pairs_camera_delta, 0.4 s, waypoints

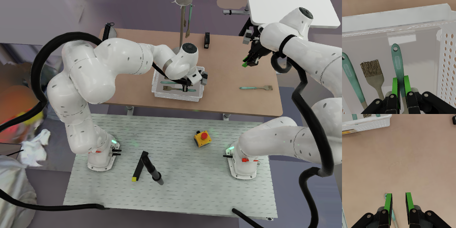R 409 -282 1007, -32 30 90, 28 -88 39, 28. L 83 -153 1118, 0 40 92, -9 91 -40, 12. Camera 980, 0 -40 -91

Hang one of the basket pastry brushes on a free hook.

R: position x=+82 y=+54 z=+40 rotation rx=-2.4 ry=+6.8 rz=-13.2 grip=-1 | L: position x=+0 y=-25 z=-57 rotation rx=-0.2 ry=-0.1 rz=-0.8 grip=-12
